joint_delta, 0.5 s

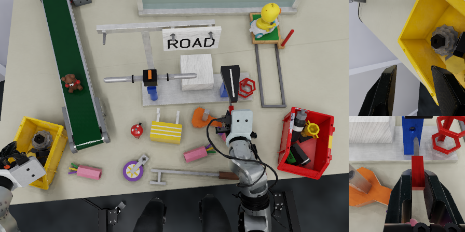R joints -26 -15 -5 -23 32 68 -21, 368 -149 56, 88 2 -47, 3 -100 0, 12. L joints 3 58 44 4 22 -15 -60, 262 394 124, 80 7 -60, -57 -24 -78, 36. Camera 138 14 821, 28 0 -96, -2 -100 0

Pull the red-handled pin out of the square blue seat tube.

R665462410301513593457488 L500500500500500500500501
